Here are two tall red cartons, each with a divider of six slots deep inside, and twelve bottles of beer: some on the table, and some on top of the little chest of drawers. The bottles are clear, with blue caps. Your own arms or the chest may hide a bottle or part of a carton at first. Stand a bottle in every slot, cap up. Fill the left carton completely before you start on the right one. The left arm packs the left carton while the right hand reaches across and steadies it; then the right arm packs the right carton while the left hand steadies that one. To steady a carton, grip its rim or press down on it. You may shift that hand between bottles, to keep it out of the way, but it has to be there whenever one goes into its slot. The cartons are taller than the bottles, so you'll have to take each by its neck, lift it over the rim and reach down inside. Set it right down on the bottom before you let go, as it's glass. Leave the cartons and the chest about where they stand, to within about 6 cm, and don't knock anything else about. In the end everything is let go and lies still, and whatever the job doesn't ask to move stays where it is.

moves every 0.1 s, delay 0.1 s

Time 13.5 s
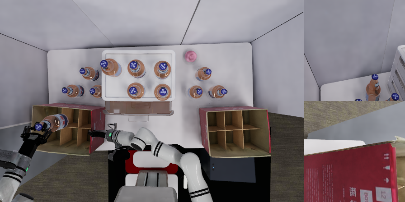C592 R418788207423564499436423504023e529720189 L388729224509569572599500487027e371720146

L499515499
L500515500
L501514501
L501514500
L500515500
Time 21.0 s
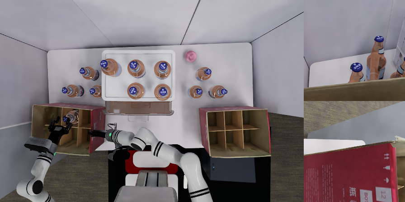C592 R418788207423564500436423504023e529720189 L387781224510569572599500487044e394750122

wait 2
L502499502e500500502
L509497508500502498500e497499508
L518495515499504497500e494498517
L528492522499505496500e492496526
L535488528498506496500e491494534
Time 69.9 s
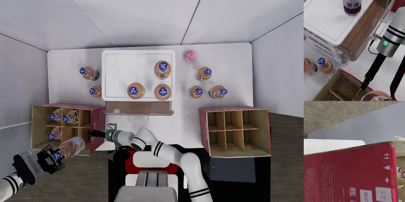C592 R418788207423564499436423504022e529720189 L408723197530593521558500418028e369678143

L499515500
L500515499
L501515500
L501515500
L501515501
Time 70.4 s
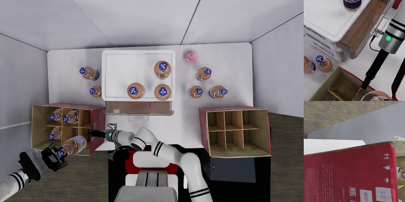C592 R418788207423564499436423504022e529720189 L408730197529593520558499419028e367681139

L500510501
L500511501
L500514500
L501515500
L501515500
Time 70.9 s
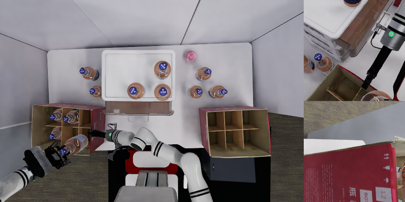C592 R418788207423564499436423504022e529720189 L408736197529593521558500419028e366685138

L501516500
L500516500
L500516499
L500515500
L501511500
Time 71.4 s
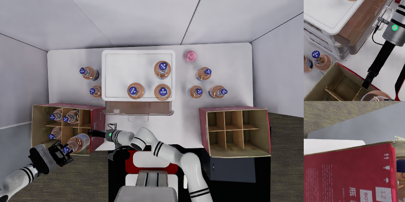C592 R418788207423564499436423504022e529720189 L408744197529593521558500419028e365690137

L501511500
L501514500
L500516499
L500516499
L501516500
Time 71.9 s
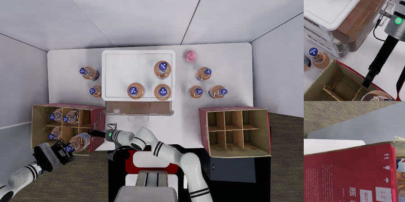C592 R418788207423564499436423504022e529720189 L408750197529593521558500419028e365694136

L501516500
L501515500
L501515500
L501512499
L501512499
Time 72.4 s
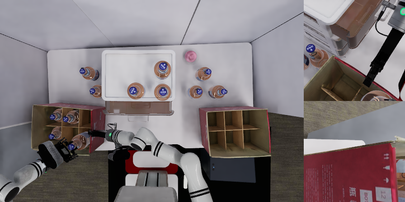C592 R418788207423564499436423504022e529720189 L408757197529593521559500419028e365699135

L501514500
L501515500
L501515499
L501516499
L501516499
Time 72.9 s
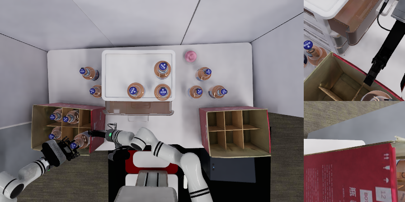C592 R418788207423564499436423504022e529720189 L408764197529593521559500419028e365703134

L502515500
L502515500
L502511499
L501512499
L501514500
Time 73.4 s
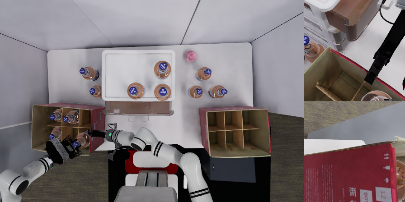C592 R418788207423564499436423504022e529720189 L408771197529593521558500419028e365707133

L501516499
L502515499
L502515499
L502515499
L502516499
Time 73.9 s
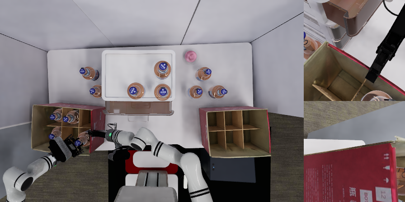C592 R418788207423564499436423504022e529720189 L408778197529593521559500419028e366711132

L502516499
L502511500
L501511500
L502513500
L502516499
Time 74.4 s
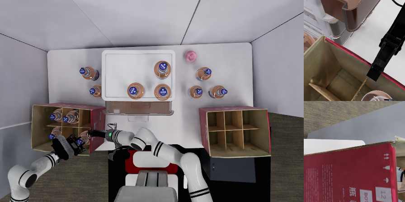C592 R418788207423564499436423504022e529720189 L408785198529593521559500419028e367715131

L502516498
L502515499
L502515499
L502515499
L502515499
